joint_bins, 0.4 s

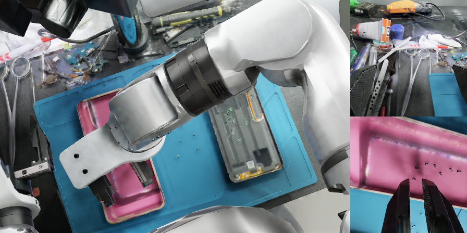R joints -86 -24 91 -3 69 63 7, 207 3 18, -1 14 -99, 100 5 0, 11. L joints 8 7 0 -35 -5 38 -9, 292 134 84, 92 -17 -36, -17 -99 3, 82. Camera 97 -2 745, 17 -9 -98, -46 -89 0

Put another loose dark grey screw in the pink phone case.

117 97 131 97 131 140 132 33 128 128 128 128 128 128 128 255
